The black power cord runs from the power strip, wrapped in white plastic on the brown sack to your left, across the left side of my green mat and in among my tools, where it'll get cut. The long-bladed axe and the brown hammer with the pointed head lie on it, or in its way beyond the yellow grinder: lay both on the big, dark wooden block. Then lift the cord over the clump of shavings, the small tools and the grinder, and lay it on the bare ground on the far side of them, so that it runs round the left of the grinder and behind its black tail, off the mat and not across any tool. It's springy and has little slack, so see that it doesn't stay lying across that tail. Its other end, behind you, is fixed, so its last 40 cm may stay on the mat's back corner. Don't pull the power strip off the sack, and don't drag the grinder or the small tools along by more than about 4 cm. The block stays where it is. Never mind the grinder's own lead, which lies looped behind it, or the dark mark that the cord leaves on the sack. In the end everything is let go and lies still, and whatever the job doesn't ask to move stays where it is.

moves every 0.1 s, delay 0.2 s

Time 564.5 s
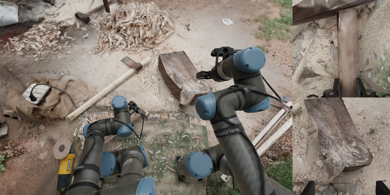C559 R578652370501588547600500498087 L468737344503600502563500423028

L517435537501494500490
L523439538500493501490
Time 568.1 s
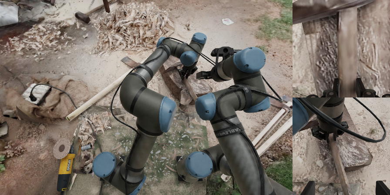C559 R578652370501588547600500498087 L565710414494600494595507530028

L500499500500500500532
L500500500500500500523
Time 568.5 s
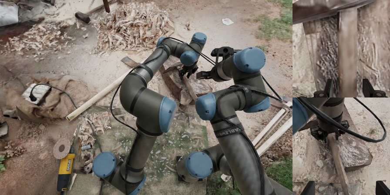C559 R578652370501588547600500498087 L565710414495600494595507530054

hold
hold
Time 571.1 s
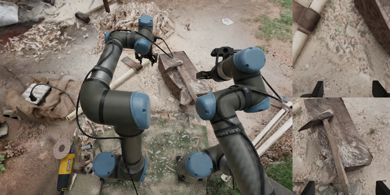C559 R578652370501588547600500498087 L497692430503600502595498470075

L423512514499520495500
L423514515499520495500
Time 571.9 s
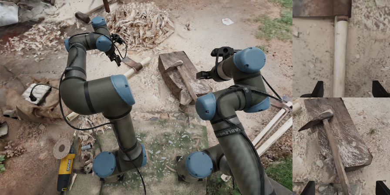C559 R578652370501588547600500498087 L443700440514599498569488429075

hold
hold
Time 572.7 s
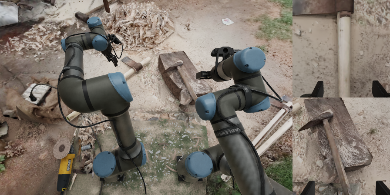C559 R578652370501588547600500498087 L441704440515599497568488428075

L503567491
L503567491
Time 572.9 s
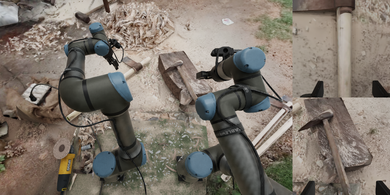C559 R578652370501588547600500498087 L441715439515599497568488428075

L503562492
L502555492
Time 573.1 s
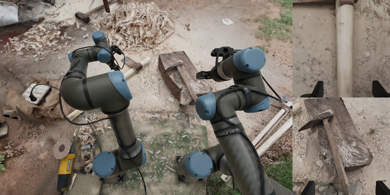C559 R578652370501588547600500498087 L442727437515599497568488428075

L502541495
L503531496
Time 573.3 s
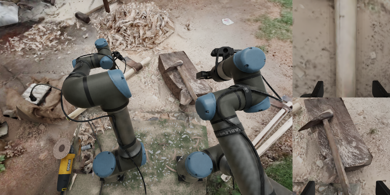C559 R578652370501588547600500498087 L442735436515599497568488428075

L503524498
L504523498
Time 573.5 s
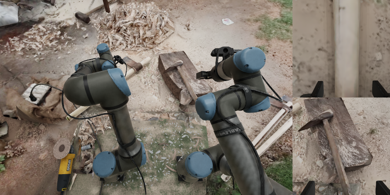C559 R578652370501588547600500498087 L443743435515599497568488428075

L503515499500500500460
L502507500500500500460
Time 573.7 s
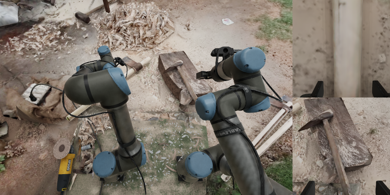C559 R578652370501588547600500498087 L443746435515599497568488428075

L500501500500500500460
L500501499500500500460
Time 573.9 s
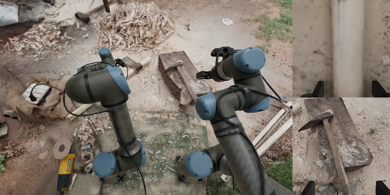C559 R578652370501588547600500498087 L444749435515599497568488428058

L500500500500500500460
L500500500501500500460
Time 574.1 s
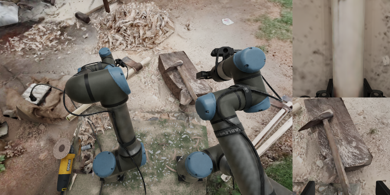C559 R578652370501588547600500498087 L444749435515599497568487428043

L500500500500500500460
hold
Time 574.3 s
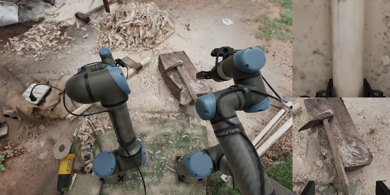C559 R578652370501588547600500498087 L444749435515599497568488428043

hold
hold
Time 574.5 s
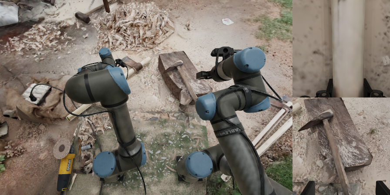C559 R578652370501588547600500498087 L444749435515599497568488428043

hold
hold
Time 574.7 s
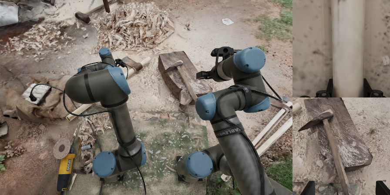C559 R578652370501588547600500498087 L444749435515599497568488428043

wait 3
L500486500
L500472500
L502449503501499501490
L504435508502497501490
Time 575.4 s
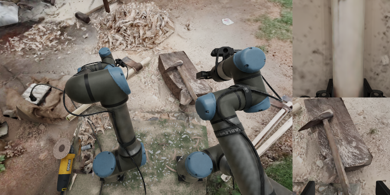C559 R578652370501588547600500498087 L444746434515599496568486428043

L507423509502495502490
L507420510502495502490
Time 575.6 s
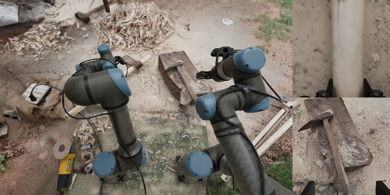C559 R578652370501588547600500498087 L444738435515599496568487428043

L516419511502493502490
L524421513502492502490
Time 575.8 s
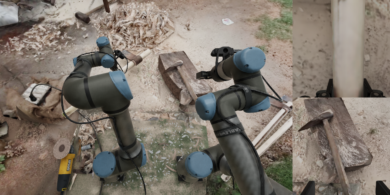C559 R578652370501588547600500498087 L446725436514599497571488430043

L543433514502488502490
L555443516502487503490
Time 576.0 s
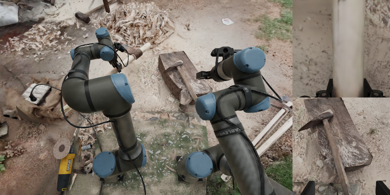C559 R578652370501588547600500498087 L448711438513599498574489433043

L569462515502485502490
L573471516502484502490
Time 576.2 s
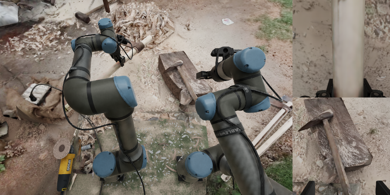C559 R578652370501588547600500498087 L459698441511599500580491441043

L576486514501484502490
L577490514501484502490
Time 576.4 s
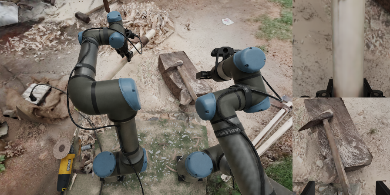C559 R578652370501588547600500498087 L469693443510599502584492447043

L579494510501484502490
L580494507501483501490
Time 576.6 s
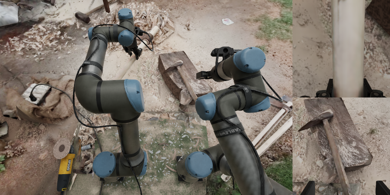C559 R578652370501588547600500498087 L487691446508600503590494458043

L579494501501483502490
L579495498501484502490
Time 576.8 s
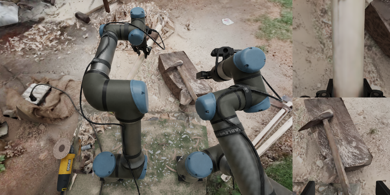C559 R578652370501588547600500498087 L501691447506600504594495468043

L578496492501484502490
L578496490501483501490
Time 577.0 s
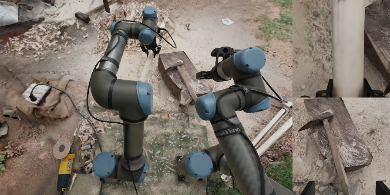C559 R578652370501588547600500498087 L512690447505600504597496475043

L577497484501483501490
L577497482501483501490
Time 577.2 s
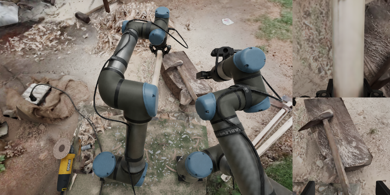C559 R578652370501588547600500498087 L526690445503600505599497485043

L577497478501484501490
L576497477501483501490
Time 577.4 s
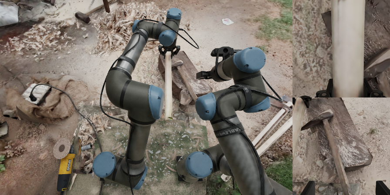C559 R578652370501588547600500498087 L540690442502600505600498496043

L576498475501483501490
L576498475501483501490
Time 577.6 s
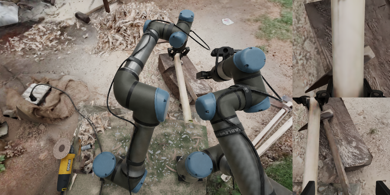C559 R578652370501588547600500498087 L554690438500600506600499507043

L567505478501486501490
L557511482501488501490
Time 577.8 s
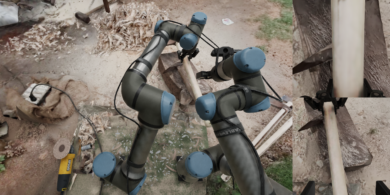C559 R578652370501588547600500498087 L568691433499600506598500517043

L531524490500493501490
L515530497500496500490
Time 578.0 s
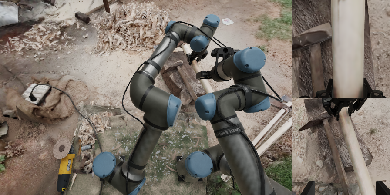C559 R578652370501588547600500498087 L580692429497600506597501526043

L500521501
L500506502
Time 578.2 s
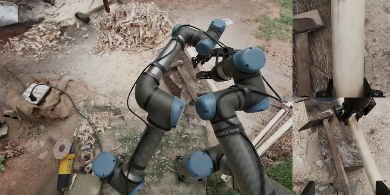C559 R578652370501588547600500498087 L586699427496600505595502530043

L500495501
L500494501
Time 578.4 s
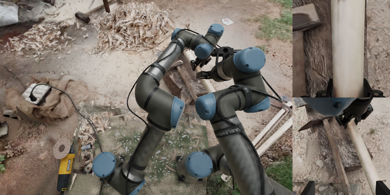C559 R578652370501588547600500498087 L586702427496600505595502531043

L500494501
L500495501
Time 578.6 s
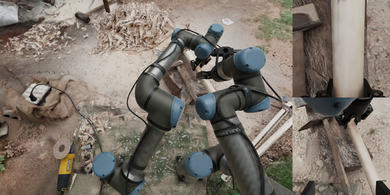C559 R578652370501588547600500498087 L586702427496600505595502531043

L500497501
hold
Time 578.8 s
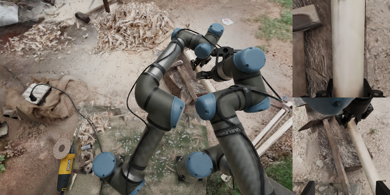C559 R578652370501588547600500498087 L586701428497600505595502531043

hold
L500510500500500501490
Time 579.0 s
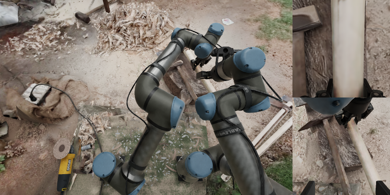C559 R578652370501588547600500498087 L586701428497600506595502531043

L500521500500500502490
L500527500499500503490
L500526499499501503490
L500519499
